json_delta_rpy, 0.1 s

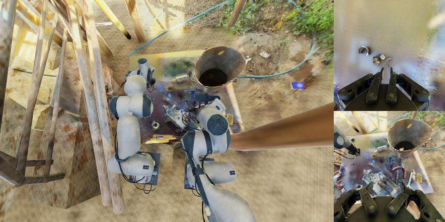R 347 -150 397, 49 0 -87, 2 -100 1, 89. L 700 267 32, 0 0 -100, 34 -94 0, 25. Camera 65 -9 1125, 33 7 -94, 10 -99 -4

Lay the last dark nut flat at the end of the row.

{"left": {"position": {"x": -0.3, "y": -0.3, "z": -1.8}}}
